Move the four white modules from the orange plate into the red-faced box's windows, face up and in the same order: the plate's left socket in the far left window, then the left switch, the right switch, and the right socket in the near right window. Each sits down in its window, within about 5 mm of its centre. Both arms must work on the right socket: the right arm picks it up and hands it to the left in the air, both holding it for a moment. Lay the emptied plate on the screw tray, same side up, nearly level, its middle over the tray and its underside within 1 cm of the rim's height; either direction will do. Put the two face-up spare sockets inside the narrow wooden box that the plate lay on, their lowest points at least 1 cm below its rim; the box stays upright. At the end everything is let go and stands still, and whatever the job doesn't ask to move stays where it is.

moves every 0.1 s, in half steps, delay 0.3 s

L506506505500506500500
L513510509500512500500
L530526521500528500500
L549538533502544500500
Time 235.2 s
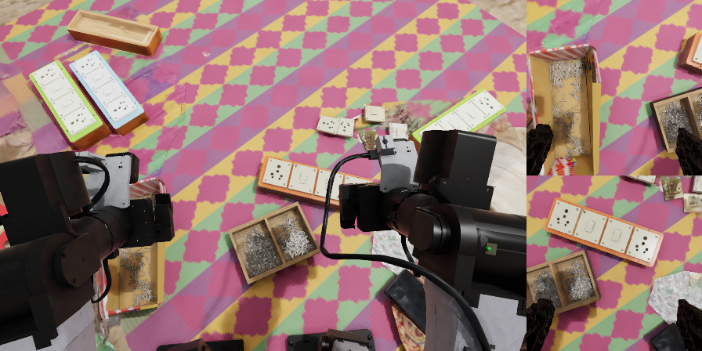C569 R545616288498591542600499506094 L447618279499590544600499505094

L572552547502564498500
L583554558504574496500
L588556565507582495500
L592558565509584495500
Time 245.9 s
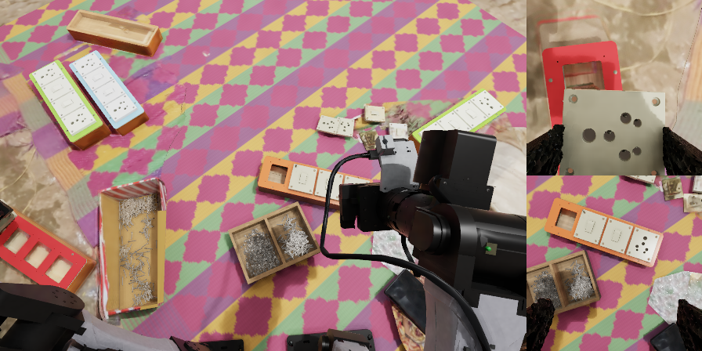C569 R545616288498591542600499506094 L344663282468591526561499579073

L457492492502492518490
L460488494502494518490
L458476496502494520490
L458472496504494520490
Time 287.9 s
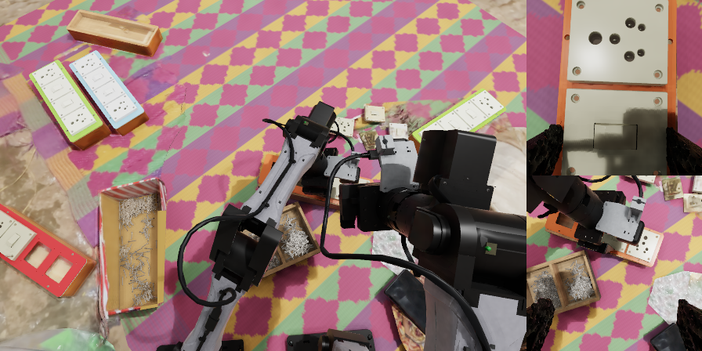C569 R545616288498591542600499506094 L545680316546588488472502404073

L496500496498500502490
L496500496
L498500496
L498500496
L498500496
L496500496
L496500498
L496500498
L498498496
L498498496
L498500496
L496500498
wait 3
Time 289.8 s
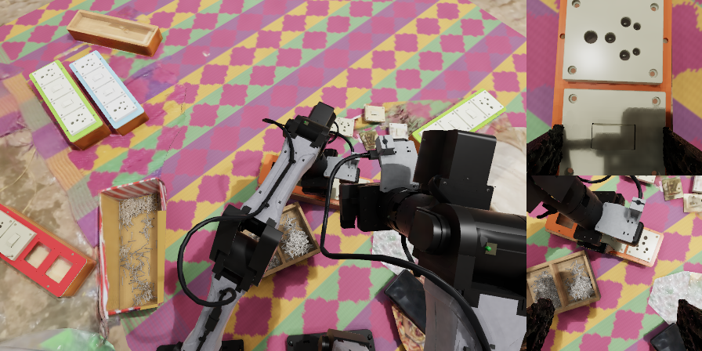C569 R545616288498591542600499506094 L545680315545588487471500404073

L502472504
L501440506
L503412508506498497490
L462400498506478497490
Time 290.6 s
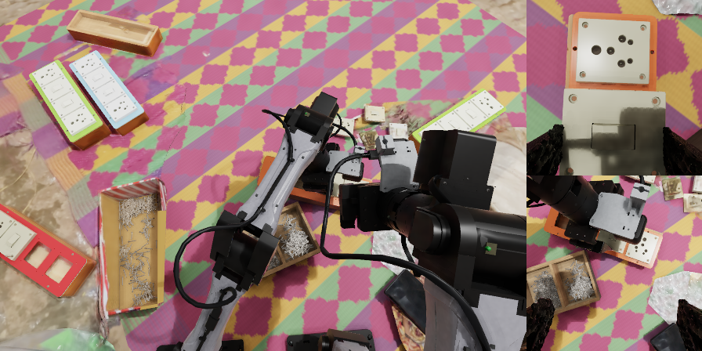C569 R545616288498591542600499506094 L541672311543589484475494403073

L369388522537416491490
L366418513531418495490
L361438509526418496490
L353452506526416498490
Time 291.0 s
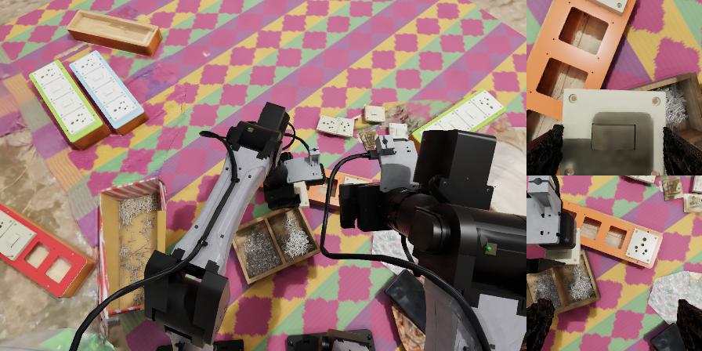C569 R545616288498591542600499506094 L515661303543590496512490401073

L347458504526416498490
L343460501528416501490
L341462503528418503490
L341464501528420505490
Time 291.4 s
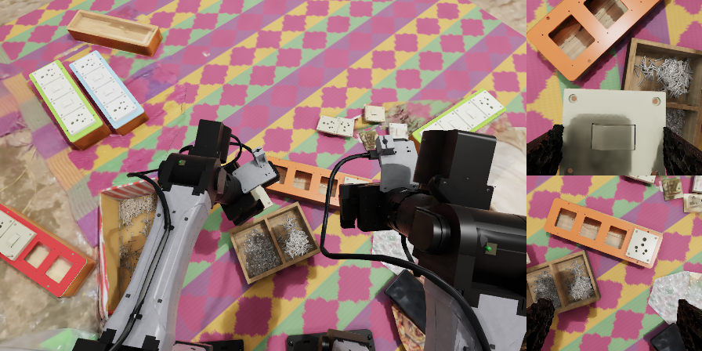C569 R545616288498591542600499506094 L490656297538591514551492415073

L339466499527420507490
L336468496525422508490
L332468494525422510490
L330468492525422512490
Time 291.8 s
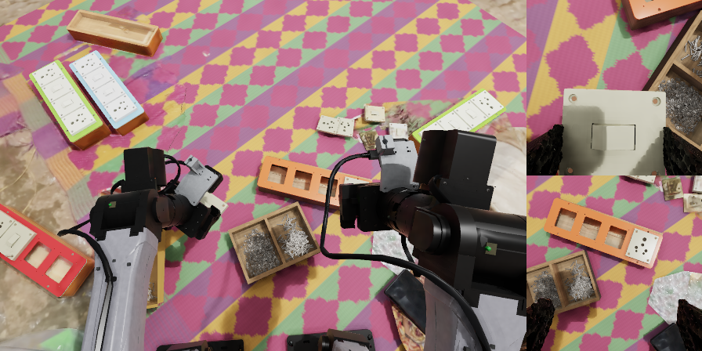C569 R545616288498591542600499506094 L460655290525592530586493449073

L328468490523422514490
L326466488522422518490
L322466489522422520490
L314466490520422522490
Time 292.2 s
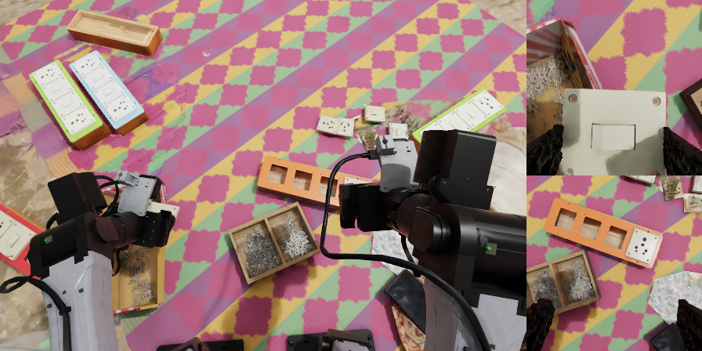C569 R545616288498591542600499506094 L437655283512592536598494483073

L306464494520420522490
L300458495520420526490
L296454493517420528490
L294458490517418530490
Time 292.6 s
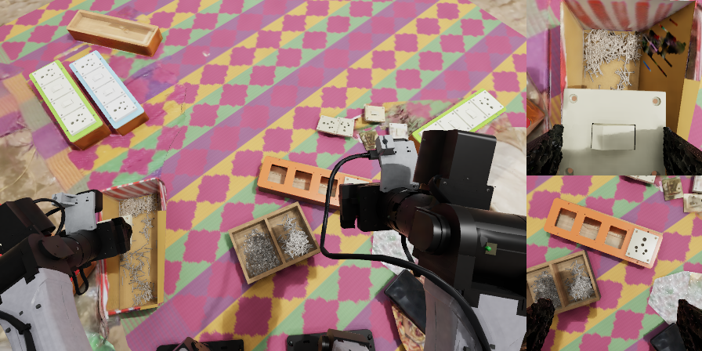C569 R545616288498591542600499506094 L414656274496593536597495523073

L292464486515416530490
L307474484513420529490
L319478485513422529490
L354492490513442529490
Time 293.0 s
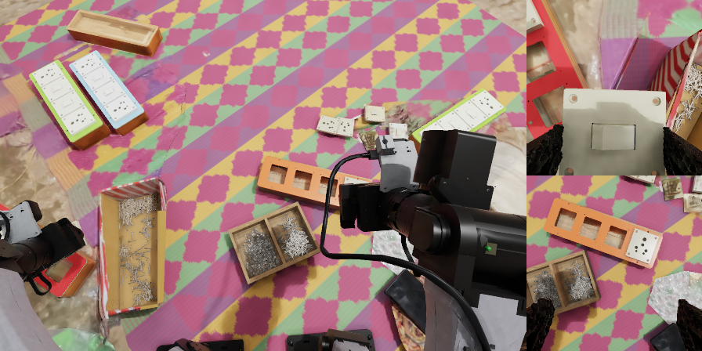C569 R545616288498591542600499506094 L389657269482594529581497559073

L384504497513458531490
L415506504513474531490
L433504510513484529490
L445502511511488527490
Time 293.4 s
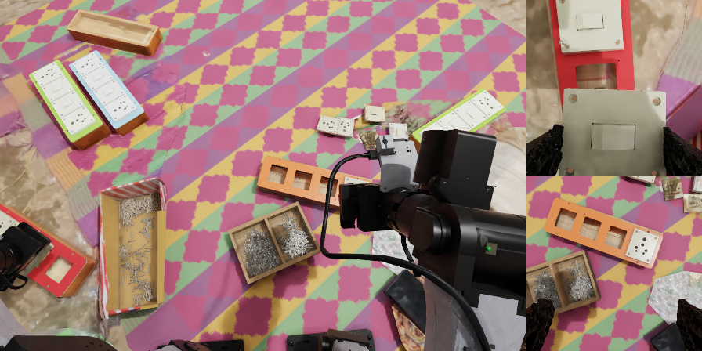C569 R545616288498591542600499506094 L370663263472594519556500583073

L449496509512490525490
L449486509512492525490
L451480509510492525490
L451476509510492525490
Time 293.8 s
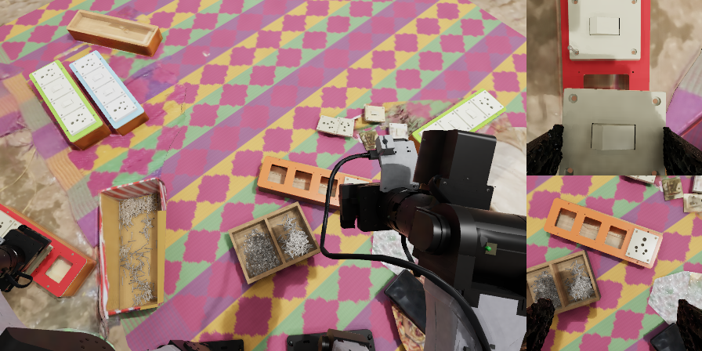C569 R545616288498591542600499506094 L368668263470593519553500585073

L455478508510492523490
L455478508510492523490
L457476508510492523490
L459476506508494523490
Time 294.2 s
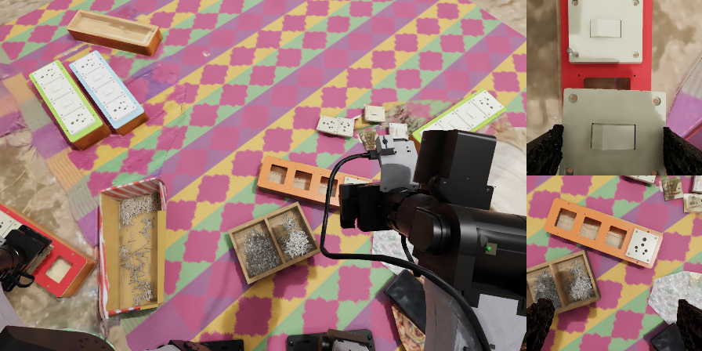C569 R545616288498591542600499506094 L367668264469593519553500585073

L463474509508496521490
L469474509508498517490
L477474510507498513490
L485480509505500511490
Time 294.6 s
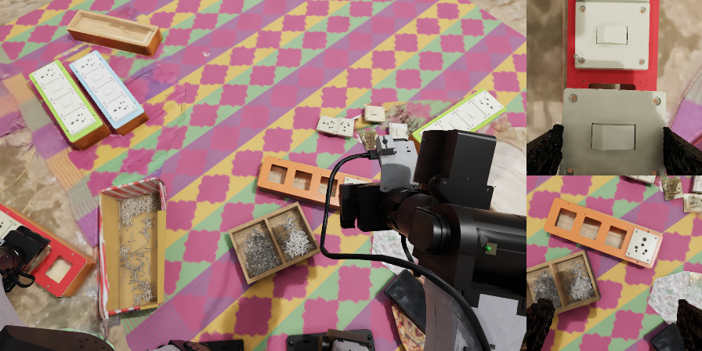C569 R545616288498591542600499506094 L364669263464591519551502586073

L491482507503500506490
L495486506
L500488504
L502490502
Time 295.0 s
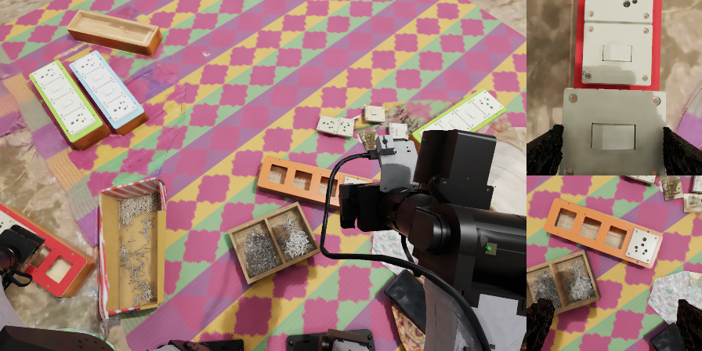C569 R545616288498591542600499506094 L361667264460589521550502587073

L502490502
L502490502
L502490502
L502490502
L502492502
L502496502
hold
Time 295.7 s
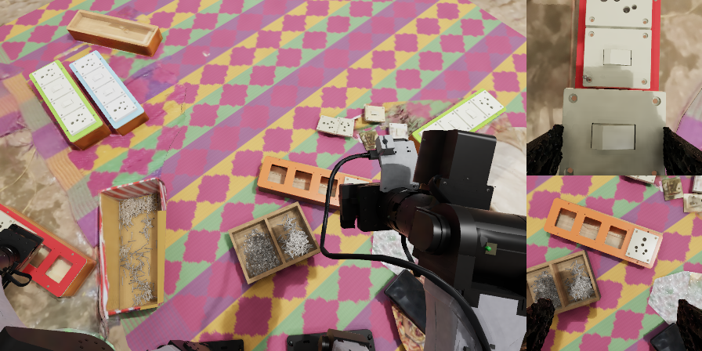C569 R545616288498591542600499506094 L361667264459589521550502587073

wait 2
L500506500
L500512500
L500516500
L500522502
L500528502
L500532500
L502538498
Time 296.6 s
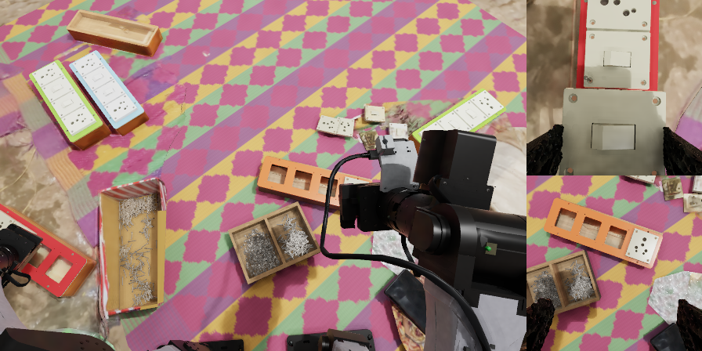C569 R545616288498591542600499506094 L361666264458588521550502587073

L502540498
L504542500
L504538500
L502532500
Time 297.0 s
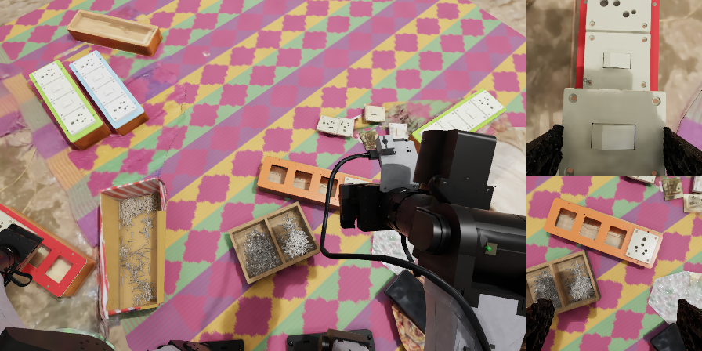C569 R545616288498591542600499506094 L361667264458588522550502587073

L502530498
L502530498
L504530498
L504530498
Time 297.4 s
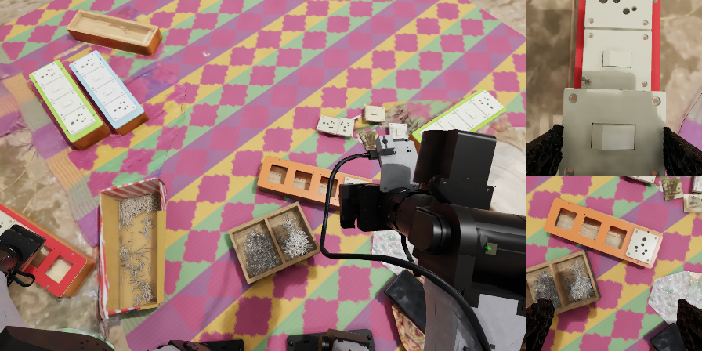C569 R545616288498591542600499506094 L361668265457588522550502587073

L504534498
L502536500
L500534500
L500534500
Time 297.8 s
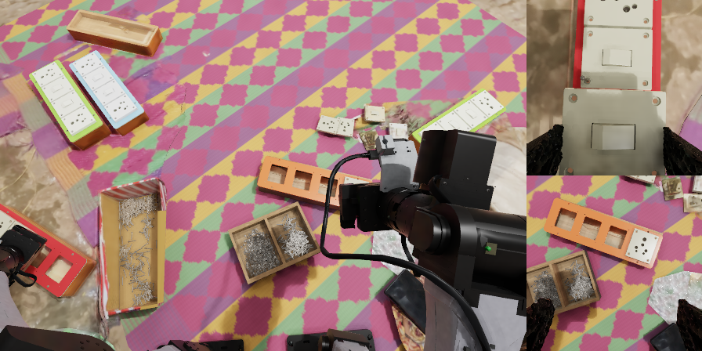C569 R545616288498591542600499506094 L361669264457588522550502587073

L498536500
L500538502
L500540502
L500540500
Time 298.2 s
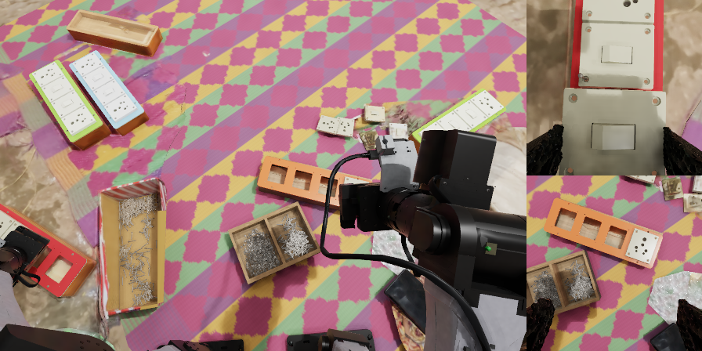C569 R545616288498591542600499506094 L361671264457588522550502587073

L500538498
L500538500
L500538500
L500538500
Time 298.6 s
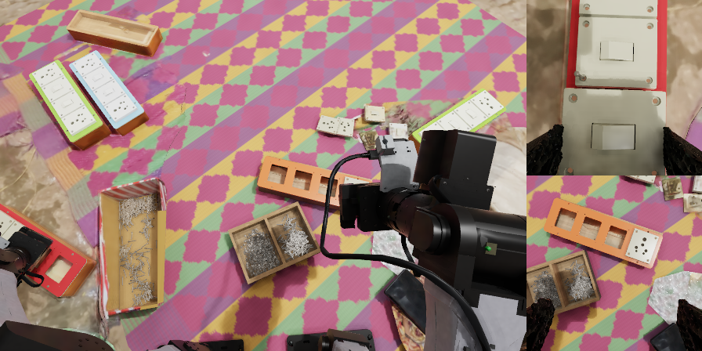C569 R545616288498591542600499506094 L361674264457588522550502587073

L502534500
L502528500
L500524500
L500522498
